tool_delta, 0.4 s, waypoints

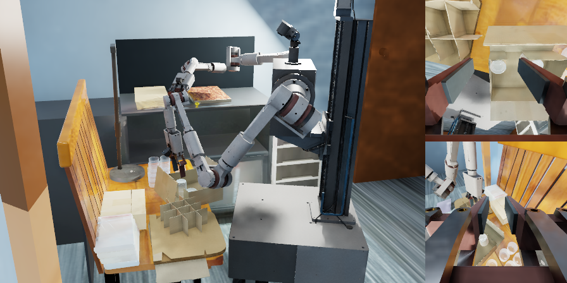R -181 482 1854, -28 42 -86, -95 -1 30, 23. L -139 725 1610, 12 99 7, -49 0 87, 62. Camera 897, 0 34 94, 100 0 0

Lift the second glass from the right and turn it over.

R501502499500500500501 L457615588501516501501
